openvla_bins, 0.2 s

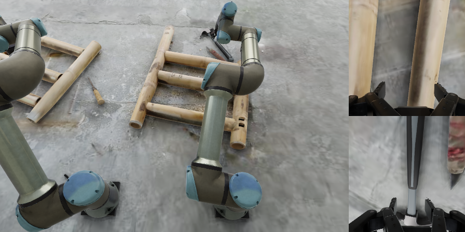R 282 -534 1365, -1 5 100, -88 47 -3, 54. L -773 -255 1113, -2 52 86, 25 -82 51, 87. Camera 952, 2 -52 -85

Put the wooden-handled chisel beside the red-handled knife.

128 124 120 128 128 128 156 128 128 128 128 128 128 255
